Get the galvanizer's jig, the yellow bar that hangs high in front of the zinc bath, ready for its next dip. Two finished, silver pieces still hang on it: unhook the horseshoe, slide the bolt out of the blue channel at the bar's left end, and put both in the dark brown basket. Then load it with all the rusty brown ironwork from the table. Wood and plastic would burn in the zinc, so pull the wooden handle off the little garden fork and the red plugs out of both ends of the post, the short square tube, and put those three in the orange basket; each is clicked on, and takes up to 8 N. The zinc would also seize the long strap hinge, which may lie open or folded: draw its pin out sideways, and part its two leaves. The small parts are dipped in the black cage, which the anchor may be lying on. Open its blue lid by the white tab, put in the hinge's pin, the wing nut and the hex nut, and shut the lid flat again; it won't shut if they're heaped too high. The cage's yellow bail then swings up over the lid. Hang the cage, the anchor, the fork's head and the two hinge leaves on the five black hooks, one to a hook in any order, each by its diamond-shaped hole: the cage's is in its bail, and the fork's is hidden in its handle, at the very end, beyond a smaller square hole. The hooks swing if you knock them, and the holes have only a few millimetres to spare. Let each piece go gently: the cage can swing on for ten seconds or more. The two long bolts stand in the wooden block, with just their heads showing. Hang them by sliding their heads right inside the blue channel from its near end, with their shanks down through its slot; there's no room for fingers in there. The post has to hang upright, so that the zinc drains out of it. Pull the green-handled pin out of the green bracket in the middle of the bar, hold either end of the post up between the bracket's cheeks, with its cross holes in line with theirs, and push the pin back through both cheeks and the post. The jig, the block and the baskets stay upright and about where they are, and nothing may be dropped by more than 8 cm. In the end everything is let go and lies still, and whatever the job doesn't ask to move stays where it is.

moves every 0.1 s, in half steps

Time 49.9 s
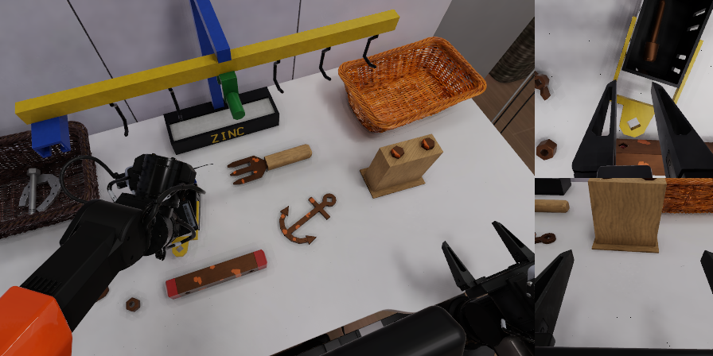C563 R587637292466507594594499535097 L456647299485592536592499540027

L453486456490462492507
L435498458490456494505
L418514457490454494508
L407526457489452496506
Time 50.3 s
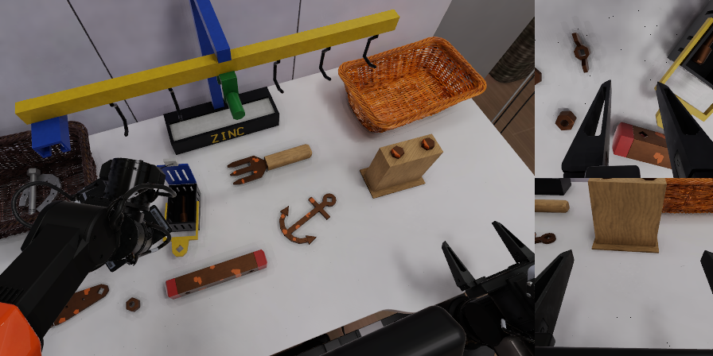C563 R587637292466507594594499535097 L444647291481595525576498565036

L418526464491460496506
L435520473493468497500
L464524488495484496500
L484532498497496497500
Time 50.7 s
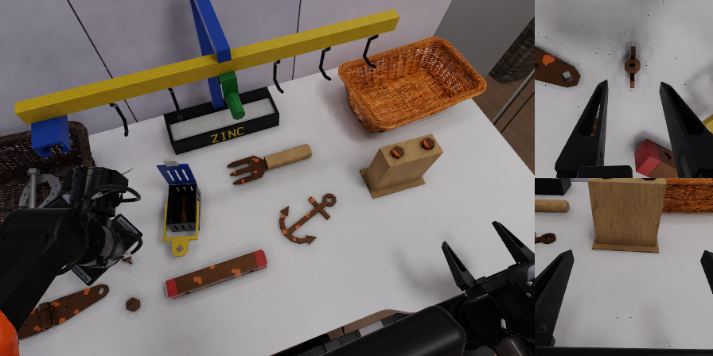C563 R587637292466507594594499535097 L434652287479596518564499577040

L496524500
L498512499
hold
hold
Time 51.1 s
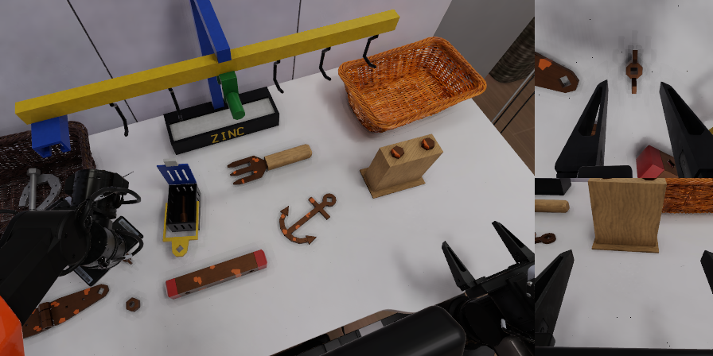C563 R587637292466507594594499535097 L433654287480596517564500577040

hold
L501516503
L501530503
L503532499
L503528499
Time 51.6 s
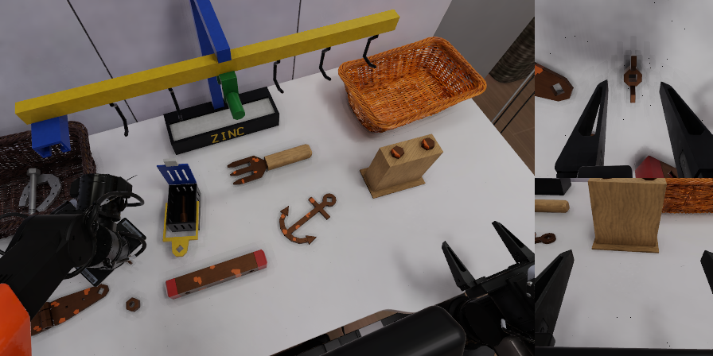C563 R587637292466507594594499535097 L433658288480596518564499577040

L502522501
L503520499
L503518499
L501518498
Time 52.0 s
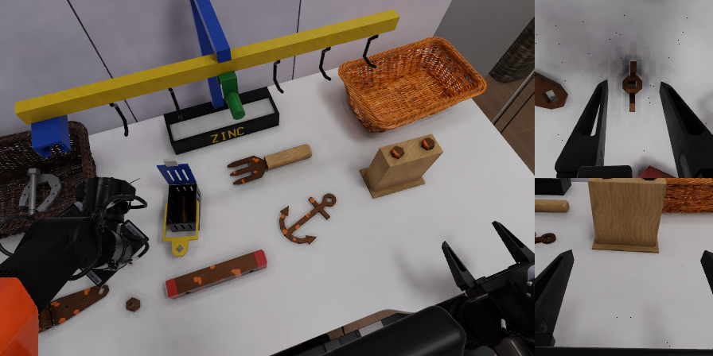C563 R587637292466507594594499535097 L433661288480596518564499577040

L501518498
L501518498
L500512500
L501506498500502500460
